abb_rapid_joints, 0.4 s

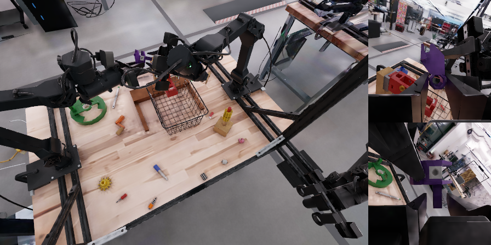R joints 17 99 94 -30 73 -16, 43 -19 362, 84 51 -18, 45 -48 75, 25. L joints -4 74 62 5 -21 -22, 29 24 364, 29 -95 -11, -89 -32 33, 19. Camera -445 102 774, 44 -23 -87, -46 -89 1
T_ROB_R: MoveAbsJ [16.9,98.6,93.8,-29.6,72.9,-16.4], vmax, fine, tool0;
T_ROB_R: g_MoveTo 24.5;
T_ROB_L: MoveAbsJ [-4.2,74.3,62.4,5.4,-21.3,-21.9], vmax, fine, tool0;
T_ROB_L: g_MoveTo 19.0;

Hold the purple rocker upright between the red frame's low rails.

T_ROB_R: MoveAbsJ [20.4,99.2,97.1,-40.2,75.7,-8.5], vmax, fine, tool0;
T_ROB_R: g_MoveTo 24.9;
T_ROB_L: g_MoveTo 0.0;
